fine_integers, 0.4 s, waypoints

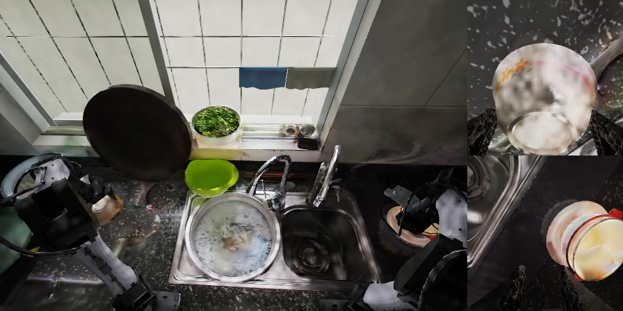R 232 -487 154, 21 -13 -97, 55 -80 23, 36. L 282 530 106, 11 -15 -98, 68 -71 18, 92. Camera -110 24 832, 67 4 -74, 4 -100 -2
23152,-48681,15412,28000,8918,2374,3551,28176,53028,10611,27524,10965,756,9163

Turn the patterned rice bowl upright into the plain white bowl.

17599,-32331,20162,29270,11883,5584,3560,26946,36930,18460,24070,7090,4574,5059
